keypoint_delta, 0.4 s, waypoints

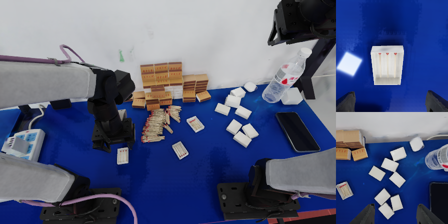R 258 227 372, 0 88 47, 100 -2 5, 36. L -157 479 223, 2 98 -18, 99 0 16, 60. Camera 540, -2 80 60, 100 2 0

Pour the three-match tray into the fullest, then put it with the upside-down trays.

R500500500504500500495500500 L498531512496501503504502508
